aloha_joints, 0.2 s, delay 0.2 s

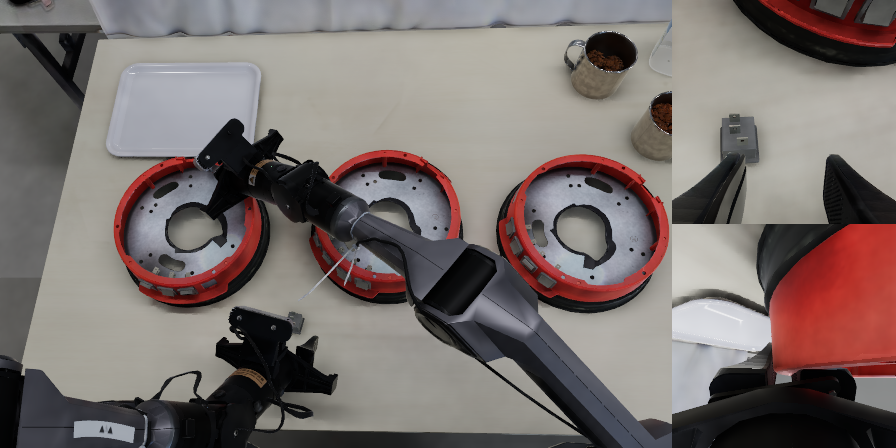R joints 51 153 -128 16 14 -19, 417 260 67, 45 69 -58, -84 55 0, 13. L joints -81 85 -11 -82 -33 21, 152 116 59, 60 -26 -76, -27 -96 11, 40. Camera 0 1 853, 38 8 -92, 6 -100 -7
[-1.420, 1.491, -0.184, -1.428, -0.584, 0.360, 0.40, 0.895, 2.677, -2.240, 0.285, 0.247, -0.329, 0.13]

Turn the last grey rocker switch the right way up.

[-1.498, 1.620, -0.211, -1.505, -0.752, 0.308, 0.41, 0.899, 2.690, -2.228, 0.270, 0.267, -0.319, 0.00]
